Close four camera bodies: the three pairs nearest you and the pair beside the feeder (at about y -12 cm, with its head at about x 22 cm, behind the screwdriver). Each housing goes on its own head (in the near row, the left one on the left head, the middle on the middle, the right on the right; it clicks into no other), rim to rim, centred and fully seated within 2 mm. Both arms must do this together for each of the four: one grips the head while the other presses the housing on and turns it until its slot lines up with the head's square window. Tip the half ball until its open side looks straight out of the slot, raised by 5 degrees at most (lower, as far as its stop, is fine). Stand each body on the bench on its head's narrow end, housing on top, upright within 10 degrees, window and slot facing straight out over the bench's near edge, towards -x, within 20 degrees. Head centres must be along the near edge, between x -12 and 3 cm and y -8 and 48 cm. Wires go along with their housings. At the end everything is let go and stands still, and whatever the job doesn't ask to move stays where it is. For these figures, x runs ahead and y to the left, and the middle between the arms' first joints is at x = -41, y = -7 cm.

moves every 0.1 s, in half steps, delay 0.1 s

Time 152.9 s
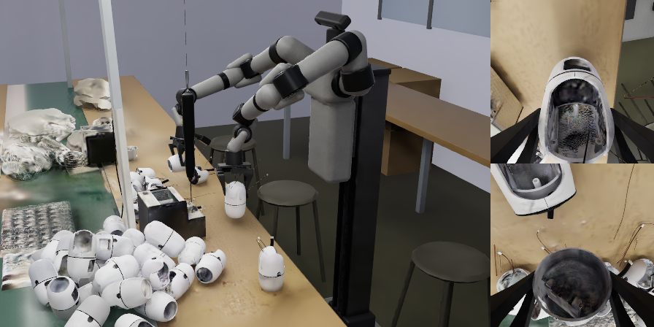C520 R439690768488596476544484412069e508608812 L493689693503598480598500518068e533588657

R515486487500510489490 L504488487501508499490
R518490478498510485490 L504488481500508500490
R518494475498510485490 L502486480499508501490
R513492477500508489490 L502488486500506500490
R515494478498506490490 L505492483499508499490
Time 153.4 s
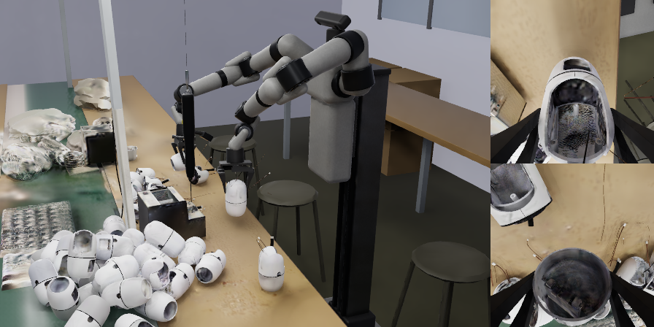C520 R443688764497597476534479409069e507606810 L494687690502598480599500512067e535583655

R515496478498508487490 L503496476500512500490
R516498477498510485490 L508498471500514500490
R517498473498508485490 L505496472500514500490
R513496477497506489490 L503496476499512499490
R513496477497508489490 L505496477499512499490
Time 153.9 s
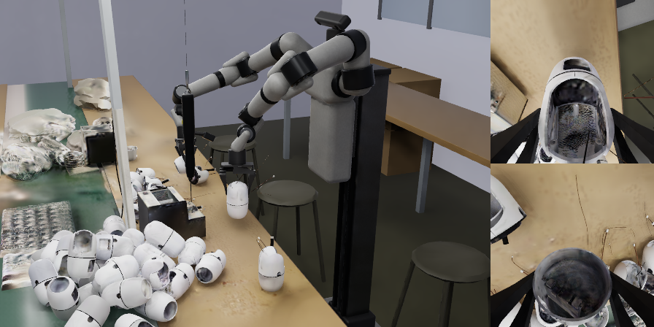C520 R448688758506596474525473407069e505606807 L495687685501598480600500501067e538579654

R515498478500508486490 L505496474499512501490
R516498474500508486490 L506496473499512501490
R516494471498508487490 L505498472500512500490
R512494476497508489490 L502496477500512500490
R509496478498508490490 L505496474500512500490
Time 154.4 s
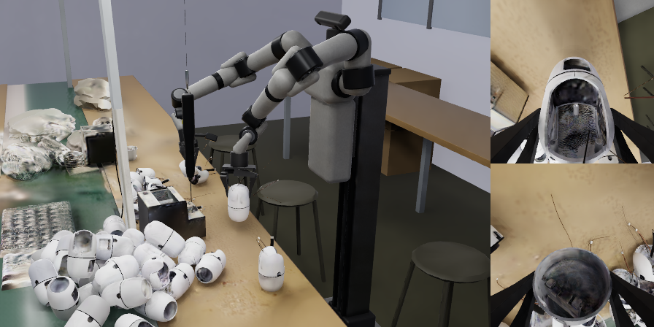C520 R453689753516594471514469406069e503605804 L496687680498598480600500491067e542575652

R512498476498510487490 L505496474500512500490
R515498473498510487490 L506498473499512499490
R512496473498510487490 L506498473499514499490
R509494476497508489490 L503498476500512500490
R509496476497508489490 L505496472499510501490
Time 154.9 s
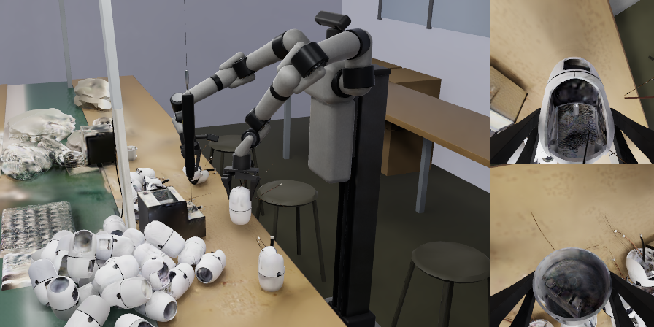C520 R457690747525591468503466406069e501605801 L497687674496598481598499479067e545572650

R513498474498508487490 L505496472499512501490
R516500474498510487490 L503498470499512501490
R515498473498510487490 L502498472499512501490
R511496480500508489490 L501496473499512501490
R511496477497508489490 L498496470499512501490e522498482
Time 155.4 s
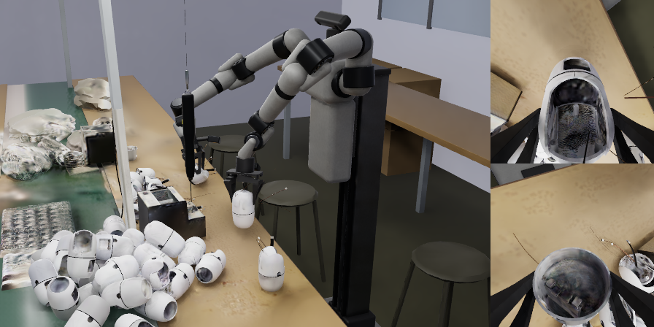C520 R461690742532588464493465407069e500605798 L500687670496598481595498470067e549570649

R510496474497508489490 L496496469499512501490e523500481
R515500475500510486490 L503498470500510500490
R516500474498510485490 L508502474500512500490
R512498476497508489490 L506500473500510500490
R513498477497508489490 L502498469499510501490
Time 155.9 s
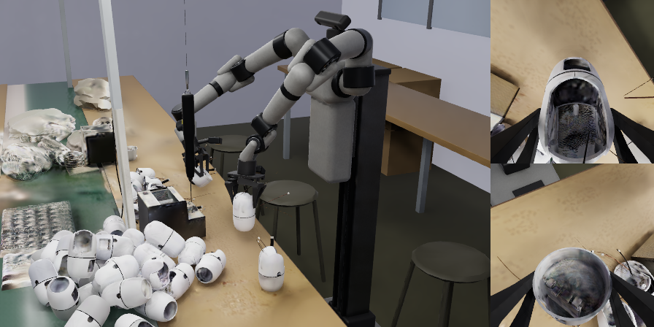C520 R465691735539582459480464409069e500606796 L501687663493598482591498458067e553569646

R518500475500508486490 L496494469499512504490e523502484
R517500473498508485490 L500496467499512501490e528504479
R517500473497508486490 L506500470500510500490
R515500478498508487490 L505502480501510499490
R519502480500508486490 L502500474500510500490
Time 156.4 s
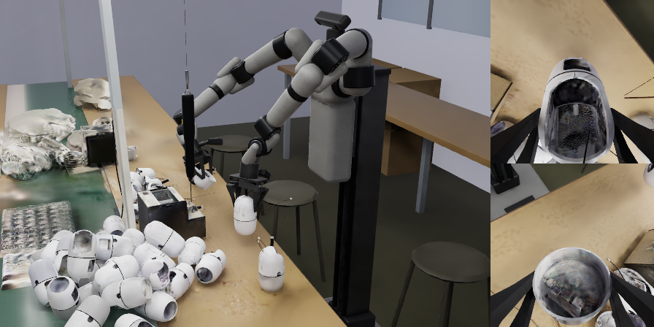C520 R468690730545577454470465411069e499608794 L501687657490598482586499449067e558569643

R520500475498508485490 L503500470499512501490
R520500472497508486490 L506500467499512501490e525506482
R522500471497508486490 L502496469500512503490e528506482
R520500475497508486490 L502498474501510501490
R520500475497508486490 L506502479501510499490
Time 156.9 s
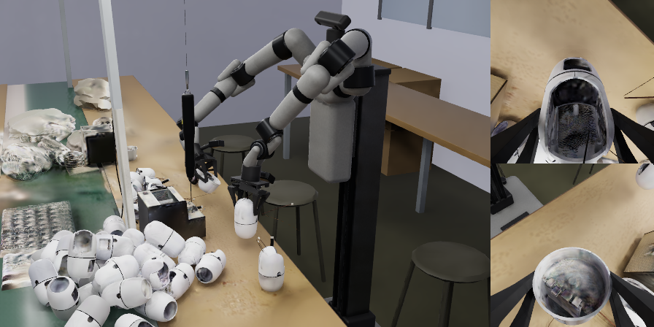C520 R472691724549571449458468415069e499610794 L502687651488598483580499440067e562569641

R520500475498508485490 L502500474499512501490
R523500472497508483490 L505500469499512501490
R523498470495508485490 L507500469500512500490e522508485
R520500475497506486490 L499496472499510501490e523508484
R520500475497506486490 L501498473500510500490
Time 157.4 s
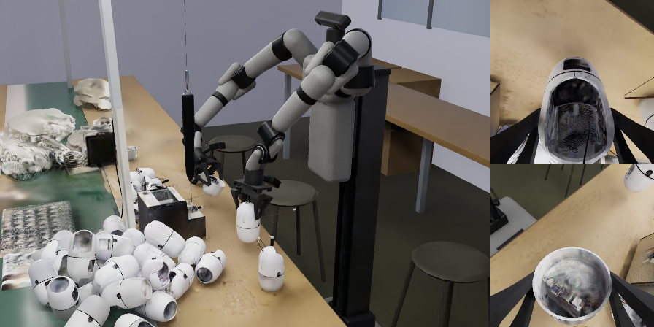C520 R476692719553563444448472419069e500612793 L503687645486598485572499431067e564569639

R522500474497508486490 L509502473501512499490
R523500472498508485490 L505498469499512501490
R523498470497508483490 L503500470499512501490
R517496473497508486490 L505500477500510500490
R520498475497506486490 L503498473500510500490e514506491
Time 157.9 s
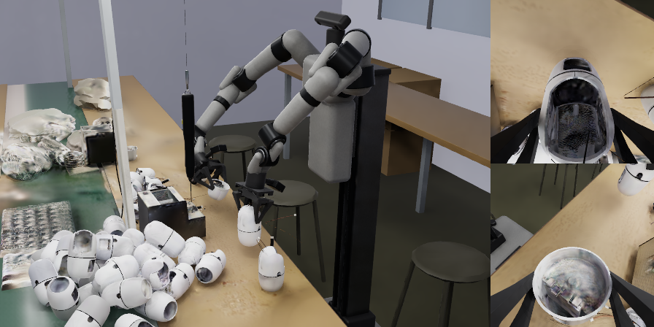C520 R480692713555556439439477424069e500614793 L504688640485598486565499424067e566570638

R522498474495508485490 L506500473500512500490e515508490
R522498471495510485490 L505500469501512501490
R524498471495508485490 L505500472501512501490
R517498473497508486490 L501498476500510503490
R517496473495508485490 L503500476499510501490
